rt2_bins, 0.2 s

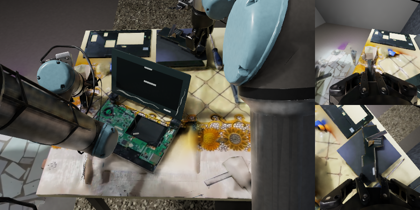R 732 -81 61, 2 3 -100, 77 -64 -1, 54. L 561 322 41, 56 16 -82, 28 -96 0, 20. Camera 1 4 716, 59 7 -81, 4 -100 -6

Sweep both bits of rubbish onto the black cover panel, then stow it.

0 128 128 128 128 128 128 212 128 128 128 128 128 128 255
